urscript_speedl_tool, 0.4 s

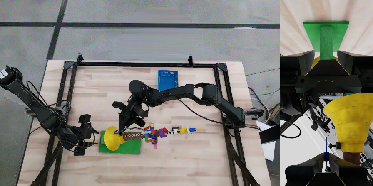R -79 854 216, -42 1 -91, 56 79 -25, 10. L -212 959 199, 70 71 -3, 5 -1 100, 46. Camera 1045, 0 91 42, 100 0 0

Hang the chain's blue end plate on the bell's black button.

speedl(in_tool([0.001, 0.006, 0.001, -0.02, -0.02, -0.04]), a=5) # right
rq_move(255) # right
speedl(in_tool([0.000, 0.000, 0.000, 0.00, 0.00, 0.00]), a=5) # left
rq_move(101) # left
